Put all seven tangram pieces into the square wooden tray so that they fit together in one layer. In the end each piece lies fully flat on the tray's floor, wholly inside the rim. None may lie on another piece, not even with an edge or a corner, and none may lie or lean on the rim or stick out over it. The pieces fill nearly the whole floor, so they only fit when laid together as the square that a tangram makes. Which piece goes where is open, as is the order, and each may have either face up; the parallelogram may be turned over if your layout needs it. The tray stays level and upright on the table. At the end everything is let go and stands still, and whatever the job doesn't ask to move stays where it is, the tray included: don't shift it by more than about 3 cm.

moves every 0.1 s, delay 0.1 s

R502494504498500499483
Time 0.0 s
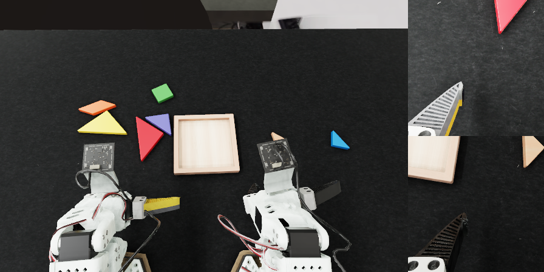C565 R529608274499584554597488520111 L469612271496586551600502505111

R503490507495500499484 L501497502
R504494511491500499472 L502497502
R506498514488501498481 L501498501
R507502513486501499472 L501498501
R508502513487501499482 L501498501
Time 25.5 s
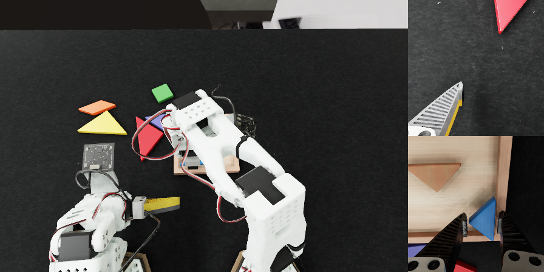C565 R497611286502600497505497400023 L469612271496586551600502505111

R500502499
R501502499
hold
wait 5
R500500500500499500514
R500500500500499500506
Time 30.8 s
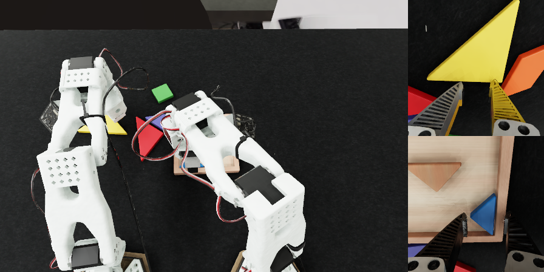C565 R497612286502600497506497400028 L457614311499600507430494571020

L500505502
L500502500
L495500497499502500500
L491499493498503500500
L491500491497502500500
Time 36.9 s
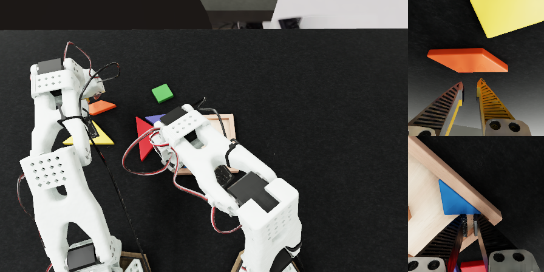C565 R491614284500600500432500426000 L442610320489592539407504464009

L499504500
hold
hold
hold
hold
hold
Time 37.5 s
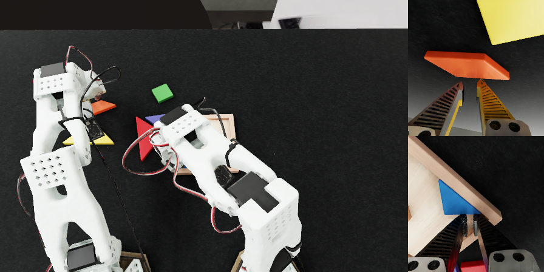C565 R491614284500600500432500426000 L442612320488591539409506460009

hold
L504500502501501500500
L507499503
L506505502500502500500
L503510500
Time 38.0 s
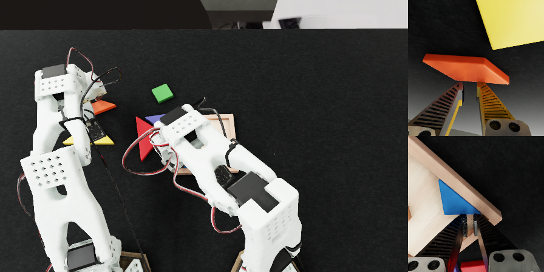C565 R491614284500600500432500426000 L442613320488591539409506458009

L503507500
L503502500
L502501501
L504500498497501499500
L505498495496500498500
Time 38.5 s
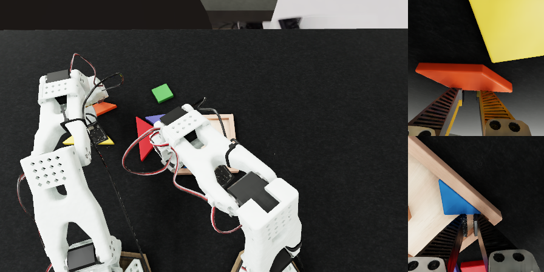C565 R491614284500600500432500426000 L442616320488591539409506458009

L506498494495501498500
L505497496497501499500
L505496497497500499500
L505496495496500498500
L505495496
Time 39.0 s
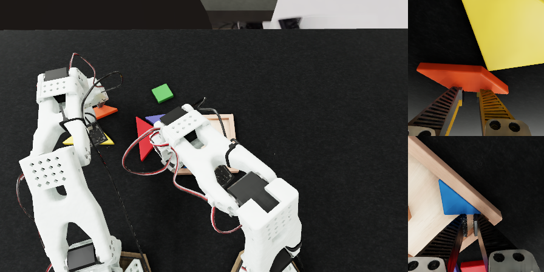C565 R491614284500600500432500426000 L443616316491595531410505456009

L504497499
L504498501
L503499501
L503499501
L503499501
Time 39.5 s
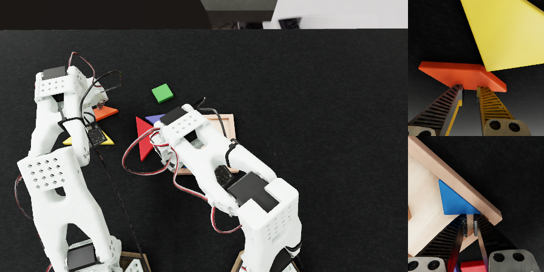C565 R491614284500600500432500426000 L443615315491595530410505456009

L503498501
L503498502
L502499502
hold
hold
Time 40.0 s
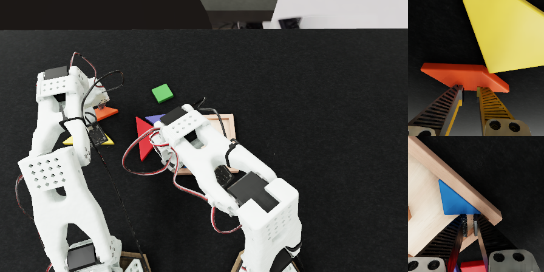C565 R491614284500600500432500426000 L444615315491595529410505457009

hold
L497500500499500500500
L493500499
L494497499
L496494499
L501490500499513504509
L505487502497526507509
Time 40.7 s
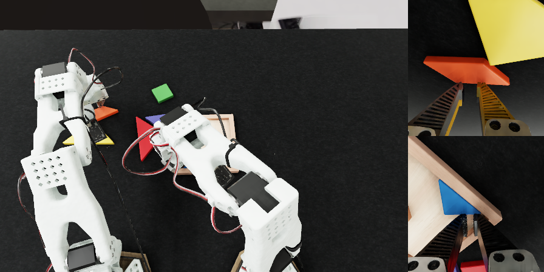C565 R491614284500600500432500426000 L444613316492595529408504460010

L505491499494537509517
L505495497492545511512
L506499495491547510508
L506499495491547510500
L507501495491547509500
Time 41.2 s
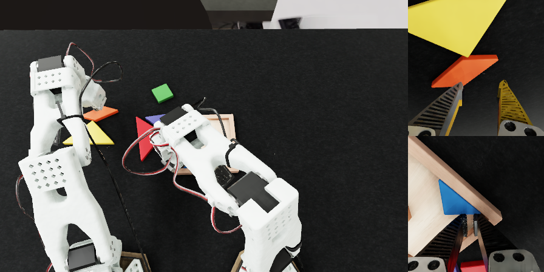C565 R491614284500600500432500426000 L446610315494597523407486535028

L508501495492548508500
L506504497495535506500
L504506499498522504500
L502505499499511502500
L501501500500503501500
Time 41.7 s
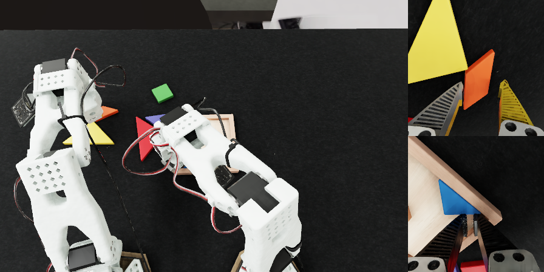C565 R491614284500600500432500426000 L449612312496599515448485584028

hold
hold
L496502499
L493503498500499500500
L495505498
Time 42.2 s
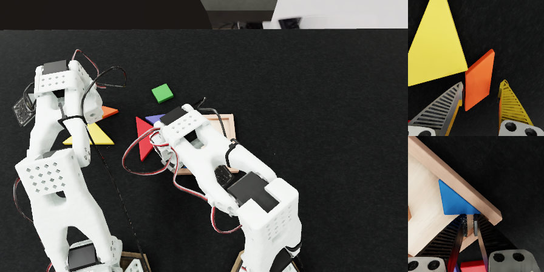C565 R491614284500600500432500426000 L449612312496599516450485585028

L497507498499499500500
L498508498
L498508499
L498507498499500500500
L499505498
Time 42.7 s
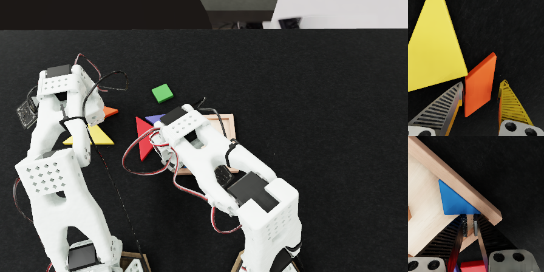C565 R491614284500600500432500426000 L449614312496599516450484585028

L499503499
L498502499
L498502499
L498502499
L498502499
hold
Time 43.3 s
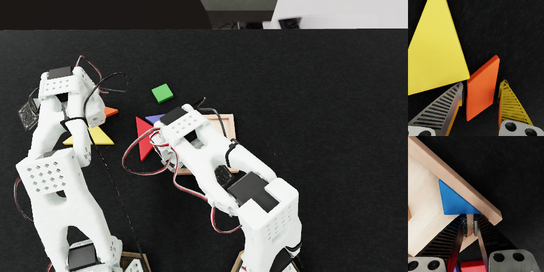C565 R491614284500600500432500426000 L449615312496599515450485586028

hold
hold
L499501500500500500482
L500501500500500500482
L500501499499500500487
L499500499499500500488
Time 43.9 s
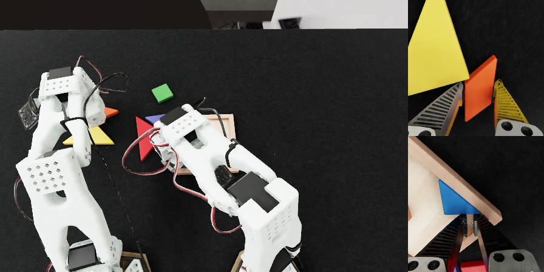C565 R491614284500600500432500426000 L449615312496599516451485586024

L500500500500500500488
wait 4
L500497500
L500492502502500500490
L500490502
L500487501
L496484492499509502490
L492481482497518503490
L488485472496524504490
L487490467496529504490
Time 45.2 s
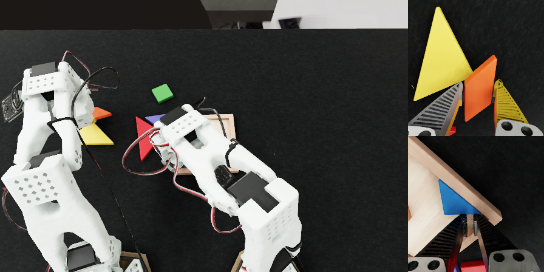C565 R491614284500600500432500426000 L447610307496599512470487595024

L489494464496531504490
L492497464496531503490
L496501463496531502490
L498503463497531502490
L499509472497522501490
